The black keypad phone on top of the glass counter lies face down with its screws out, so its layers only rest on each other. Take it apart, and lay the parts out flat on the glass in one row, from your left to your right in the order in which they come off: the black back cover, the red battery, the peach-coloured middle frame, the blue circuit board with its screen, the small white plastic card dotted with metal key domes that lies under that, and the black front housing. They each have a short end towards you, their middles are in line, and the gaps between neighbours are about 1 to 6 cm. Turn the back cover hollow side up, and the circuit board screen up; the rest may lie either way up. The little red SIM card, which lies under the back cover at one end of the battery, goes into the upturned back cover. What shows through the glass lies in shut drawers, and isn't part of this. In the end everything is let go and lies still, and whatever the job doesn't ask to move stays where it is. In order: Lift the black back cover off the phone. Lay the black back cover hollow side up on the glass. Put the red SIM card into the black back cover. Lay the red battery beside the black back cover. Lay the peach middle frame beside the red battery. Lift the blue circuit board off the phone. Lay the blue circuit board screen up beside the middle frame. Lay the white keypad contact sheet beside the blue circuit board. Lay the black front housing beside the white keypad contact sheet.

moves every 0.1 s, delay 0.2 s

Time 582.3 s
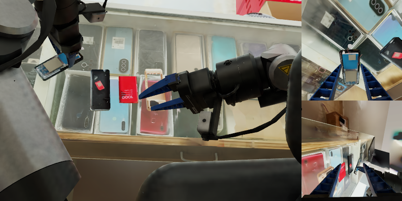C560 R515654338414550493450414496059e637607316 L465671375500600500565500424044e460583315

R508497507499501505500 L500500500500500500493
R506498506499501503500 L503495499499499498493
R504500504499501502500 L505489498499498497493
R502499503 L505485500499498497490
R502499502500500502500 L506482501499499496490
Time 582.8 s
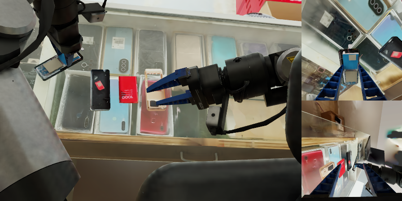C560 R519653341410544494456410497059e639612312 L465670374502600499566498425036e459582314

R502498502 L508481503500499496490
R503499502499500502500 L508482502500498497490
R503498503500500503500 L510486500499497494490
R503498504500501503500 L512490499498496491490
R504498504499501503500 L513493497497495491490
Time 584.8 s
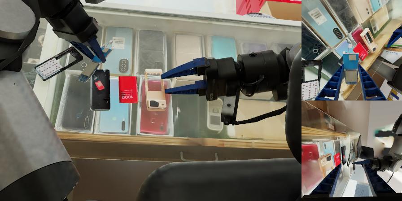C560 R525649347404527493473404498059e639622306 L488657366553584486568449448035e460586315

R504499504500500503500 L511497494495495491490
R503497503 L508498495496496493490
R503498504499501503500 L508498495496496493490
R504498504499500503500 L511496494496496492490
R504499504499500503500 L511496493496496491490
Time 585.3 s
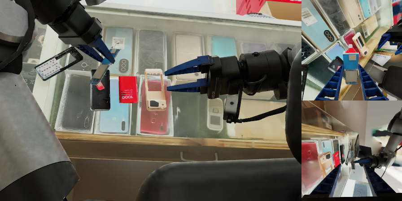C560 R526648349403523493477403498059e639624305 L494655363565575486563437456035e458587314

R503498504 L510496496497496493490
R503498503500500503500 L510497496496496493490
R504497504500500503500 L512495495496496491490
R504498504499501503500 L512496494496495491490
R503498503 L510497496497496493490
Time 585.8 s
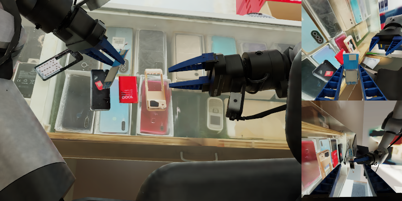C560 R528647351402518492482402498059e638626304 L501653360577562486555424465036e455590312

R503499503500500503500 L510496496497496492490
R504497504500500504500e495507497 L512495496496495491490
R504498505499501503500 L512496494496495491490
R503499504 L510496495497497493490
R503498503500500502500 L509496495496497493490
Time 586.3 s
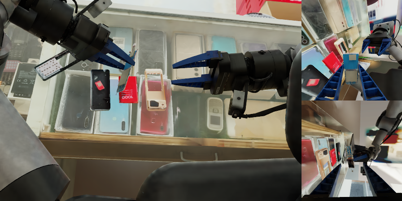C560 R529646352401513493487401499059e636628303 L506651359586550489546415473036e451592309

R504497503500500504500 L512495496496495491490
R504498504500500504500 L512496495496495491490
R504499504 L509496495497496493490
R503498504500500502500 L510495496497496493490
R503496504500500503500 L511495496496496491490
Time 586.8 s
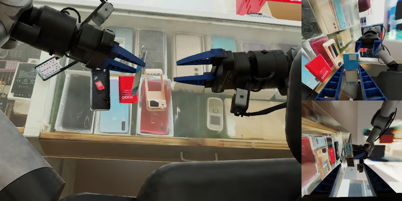C560 R531645354401509493492400499059e635629303 L512649356593537492535408481036e448595306

R504496505500500504500 L512495495496496491490
R503497504 L511497495497496493490
R503497504500501502500 L510496495497496493490
R503496504500500503500 L510495495496496491490
R504498504499500503500 L511495495496496491490
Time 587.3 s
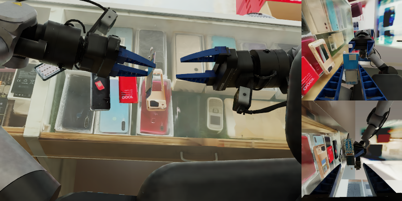C560 R533644355400504493496400499059e633630303 L518647354597523497522403489036e445599303

R503498504500500503500 L510497496496496493490
R499497503 L510496496497497494490
R495498502 L508496497497497494490
R494498501 L507496497497497494490e495511492
R495500500 L507497497498497494490e496511492
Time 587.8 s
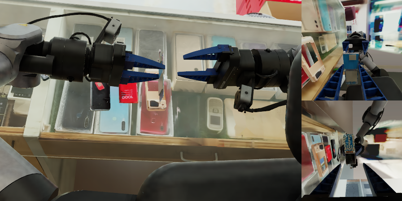C560 R533643357400500492500400500059e632631303 L524645352600508503508400497036e443603300

R495500499 L508497497498497494490
R495500499 L507497497498498495490
R497500499 L504498498499499498490
R496500499
R495500500
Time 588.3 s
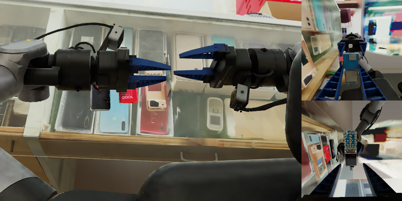C560 R531643357400500493500400500059e631631304 L527644350600500507500400500036e442607297

R494500499
R494500500
R494500499
R495500499
R495500499
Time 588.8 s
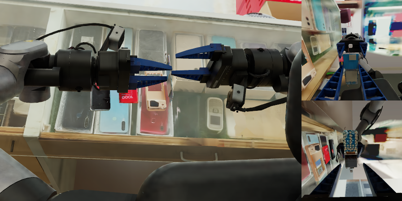C560 R529643357400500493500400500059e630632304 L527644350600500507500400500036e442607297

R495500500
R495500499
R495500499
R494500499
R494500500
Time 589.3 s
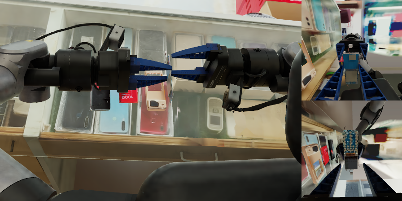C560 R527643357400500493500400500059e629632304 L527644351600500507500400500036e442607297

R496500500
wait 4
R500501499
R500503498
R500502498
R500502499
R501501499500500500469
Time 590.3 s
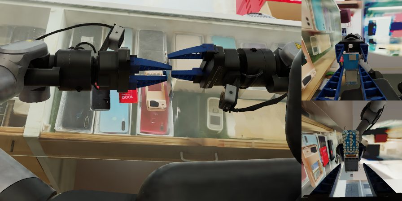C560 R525644356400500492500400499059e628632305 L527644351600500507500400500036e442607297

R501501499500500500470
R501501499500500500482
R501500500500500500494
R501500500500500500494
R500500500499500500494
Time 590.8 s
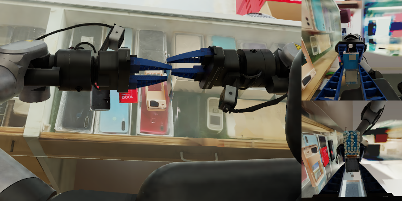C560 R525644356400500492500400500035e628632305 L527644351600500507500400500036e442607297

R500500500499500500504
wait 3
L500500500500500500517
L500500500500500500517
L500500500500500500512
R500500500501500500490
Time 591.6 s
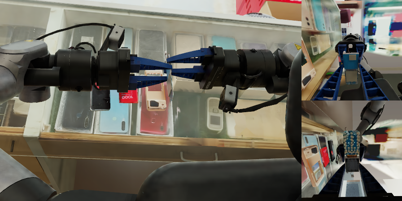C560 R525644356400500492500400500036e628632305 L527644351600500507500400500045e442607297

hold
R500500500500500500504
hold
R500500500500500500490 L494500500
L488501500501501501500
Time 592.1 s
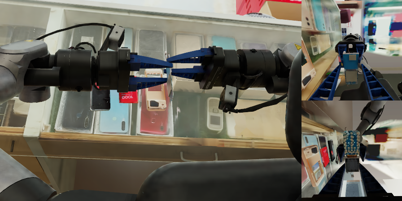C560 R525644356400500492500400500036e628632305 L527644351600500507500400500051e442606297

R500500500500500500504 L485502500
L485502500500501502500
R500500500500500500490 L485502500500501503500
L485501501501501503500
R500500500500500500504 L486499502
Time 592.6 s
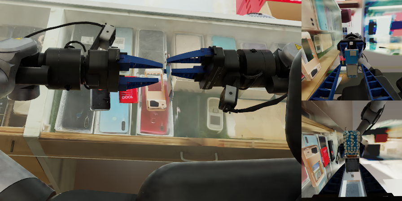C560 R525644356400500492500400500036e628632305 L521644350600502506502400499051e441606297

L491499501501500501500
R502502501500500494490 L491501502503503506500
R503505502501501488490 L489503503505505510500
R503504503502500487504 L488501506506505511500
R503505502501499486500 L487503505506506511490
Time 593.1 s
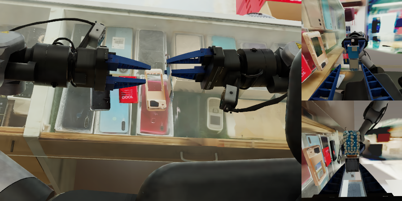C560 R526645356400506493494400501035e630631305 L515646350600509503509401496051e441604297

R504505504502500485500 L487503506506506512490e505492507
R503503504502500488500 L491502505505505510494
R503504503502499488500 L492499506506505509500
R503505503502499485500 L489502506506506511500
R503503504502500487500 L490501505505506510500
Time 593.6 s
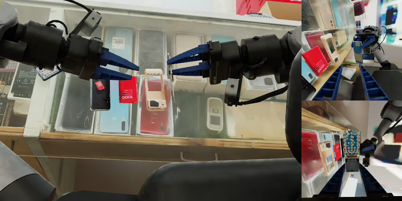C560 R528648358405530493470404499035e635620310 L508648352595529495528405486042e442598300

R503502504502500488500e500483510 L491502505505506510500
R504505503501499486500 L490503505505506512500
R502502503501499488500 L491502505505505510500
R503503504502500488500 L491501505505506510500
R504505503502499486500 L489503505505506511500
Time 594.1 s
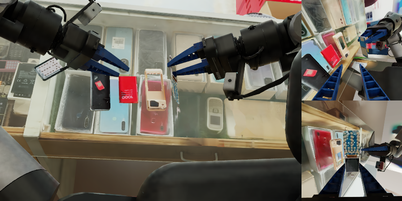C560 R529651359415552494448415497035e636610315 L502651354587548489545414475042e445593304

R503503503502499487500 L490501506506506510500
R502502504502499488500 L489502505505506510500
R503503503501499487500 L489503506505505510500
R503503504501500487500 L489503506506505511500
R500501503501500492500 L494500504504504507500
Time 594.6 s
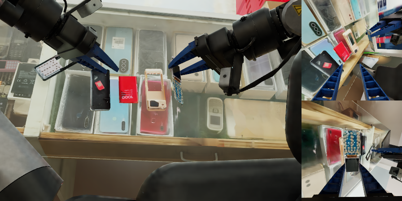C560 R532655361429571495430429496035e632601321 L495653356575565486557426464042e447588306

R500501502501499493500 L494499504503504506500
R502504503501499490500e487495507 L489503505504505508500
R502503504501499488500e484493509 L489503506505505509500
R499500502501500492500 L493501505503503507500
R500500503501500493500 L493501504503504507500e506489503
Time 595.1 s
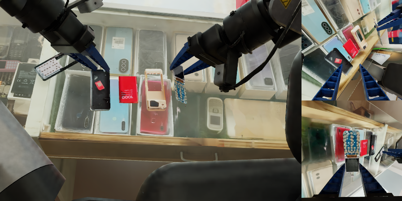C560 R534657362444583496417444495035e626596324 L489655358563577485564439454042e449585308

R502503502501499490500 L489502505504505508500
R501503503501499489500 L488502506505505509500
R500502503501499491500 L491502506504504508500
R501502503501500491500 L491501505503504507500
R502503503501500490500 L489502506504504508500
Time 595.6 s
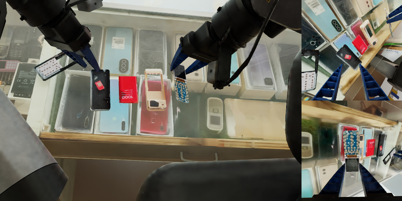C560 R535658363459591497409459494035e619592328 L483657360550585486569451447042e451580309

R501503503501499490500 L488503507505504509500
R502502503501500491500 L489502506504504508500
R502502503501500491500 L489502506503504507500
R502502503501500490500e479484503 L489502507504505507500
R501502503501500490500e478483503 L489502507504504508500
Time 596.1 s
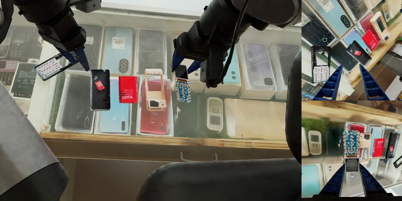C560 R537660364475597498403475494035e610588330 L477659362536592488571464439042e452578309

R502501504502499490500 L489502506504504508500
R500501502501499494500 L493501504503503505500
R500506502501500496500 L493500504502503505500e499502500
R502510502500500495500e485493500 L490501506503503506500e499503500
R501511501500500494500e483492500 L492504504502502504500
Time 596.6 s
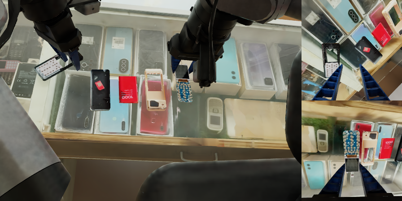C560 R538662365489599499401489493035e601584330 L471661364524597492571477433042e453576310

R502508504502500494500 L491505502501502504500
R500509502501500496500 L491505502502502505500
R501508502500500496490 L493504503502502505500
R501507501500500496490 L495500503501502503500
R500505501500499498504e492493499 L496499504502502503500
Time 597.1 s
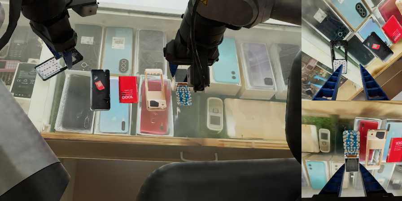C560 R538667366498600500400498493036e595583330 L466663366515599494570486430042e453577309

R500503500e495491499 L495500504502502503500
R501501503502500499490 L496500503502502503500
L496499503502502503500
R500501501500500500504 L496499503501502503500
R500501501 L496499504
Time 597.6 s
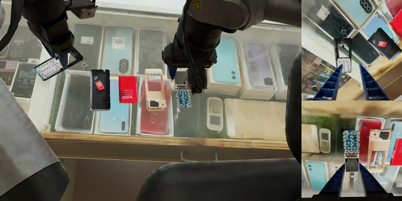C560 R539670366500600500400500493036e591582330 L463664367509600496568491427042e453576309

R499502500500500500490 L497499503501501502500
R499503499e497495499 L497500503502501503500e497502499
R499503500500500500504e496494499 L497500503502501503500e497503499
R500501502 L498502500501501501500
R499501501501500500490 L496503499500501502500
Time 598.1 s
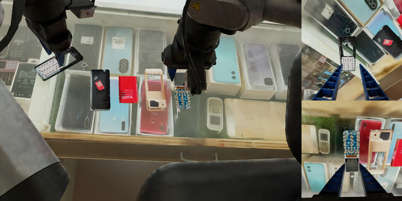C560 R539671366500600499400500493036e591581330 L461663369504600499567497426042e453576309

R499502501 L495503501500501502500
R500502501500499500504 L496503501500501502500
L496503500501501502500
R500501500500500500490 L498502500
hold
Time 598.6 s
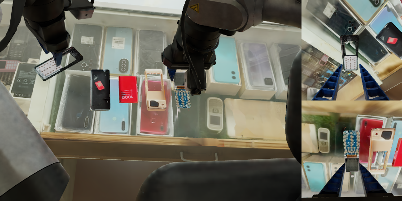C560 R539672366500600500400500493036e590581330 L459664369501600500565499424042e452576309

R499501500500500500504
hold
R500500500500500500490
hold
R500500500500500500504
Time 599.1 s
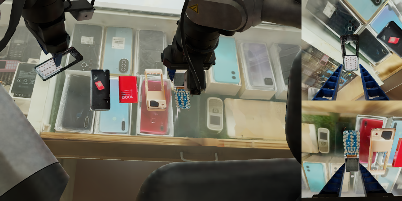C560 R538672366500600500400500493036e590581330 L459664369501600500565500424042e452576309

hold
R500500500500500500490
R500500500500500500514 L500502499
R500500500500500500513 L499503498
R500494500500500500508 L498504498
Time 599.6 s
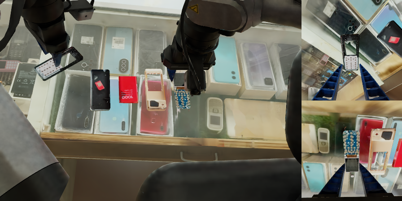C560 R538672366500600500400500493037e590581330 L459664369500600500565500424042e452576309

R500488500 L497504498
R500485501 L497504498
R501485498501500502513 L498504498
R503485495500500504513 L498504498
R504485495500500505507 L498504497
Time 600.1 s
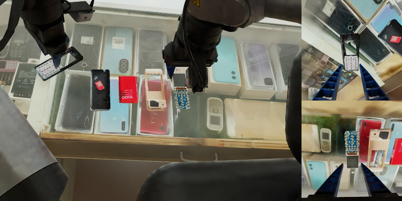C560 R539668366500600500400500493050e592579329 L458665369500600501565500424042e452577309

R502489497500500503500 L498504497
R504493494500500505500 L498504498
R506495490500500507500e527490497 L499504498
R510496489500500508500e531492496 L499504498
R510497490500500507500 L499504498
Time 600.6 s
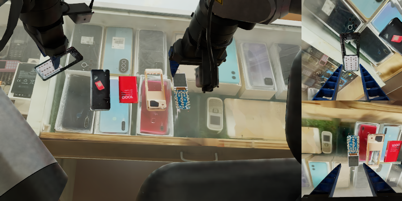C560 R541663363491600499401491493060e601575329 L458666369500600501565500424042e451577309

R510497491500500507500 L499504498
R508497490500500507500 L499504498
R509497489500500507500 L499504498
R509497489499500508500 L499504498
R509497489499500508500 L499504498
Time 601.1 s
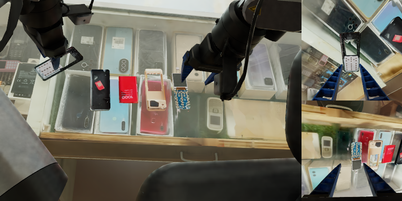C560 R546662358478598499403478493060e616573327 L458667369500600501565500424042e451577308

R508497490500500507500 L499504498
R508497490500500507500 L499504498
R509496490500500508500 L500504499
R510497489499500508500 L500504499
R509497488499500508500 L500504499
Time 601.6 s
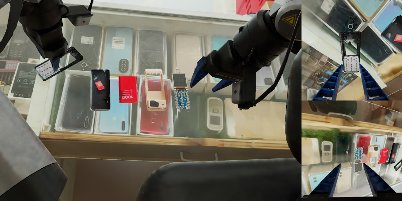C560 R550660353465594498406465493060e629573323 L457668368500600501565500424042e451578308

R508497490499501507500 L500504498
R508497490500501507500 L500504498
R508497490500500507500 L500504498
R508497490499500506500 L500504498
R507497492499500506500 L500504499
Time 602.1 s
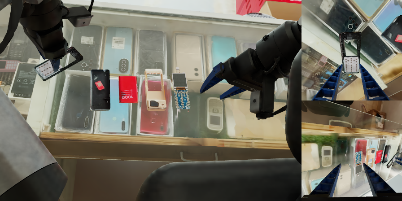C560 R555659348453588497412453493060e641575316 L457669368500600501565500424042e451578309

R506498493500500506500e515508487 L500504499
R506498494500501505500 L500503499
R505499495500500503500 L500503498
R504498495500500503500 L500503498
R503498495500500504500 L500503499
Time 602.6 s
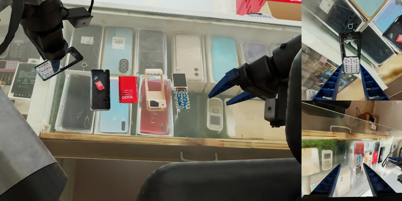C560 R558658344445583496417445494060e649577310 L457670368500600501565500424042e451578309

R504498495500501503500
R504498496500501503500
R503498497500500503500
R503499497499500503500 L500501500
R503499497
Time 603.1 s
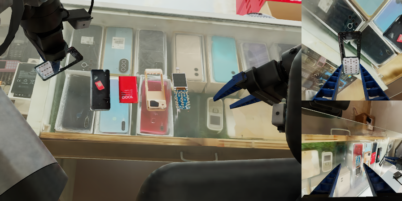C560 R560657342440580496420440494060e652578306 L457670368500600500565500424042e451579309

R503499498500500502500 L500501500
R502498497500500503500
R503498496
R503498497500500502500 L500501500
R503498497501500503500
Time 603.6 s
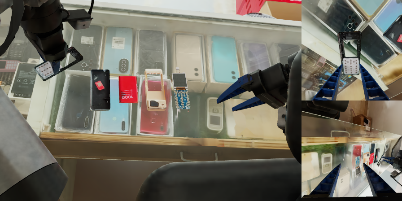C560 R561657340437577495423437495060e654579304 L457671368501600500565500424042e451579309

R503499497500501503500
R503499496500500503500 L500501500
R502499498
hold
hold
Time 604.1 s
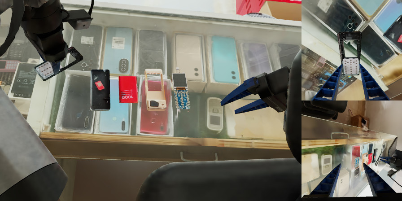C560 R563656338433574495426433494060e656579301 L457671368501600500565500424042e451579309

hold
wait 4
L500500500500500501487
L500500500500500501487
L500500500499500500492
hold
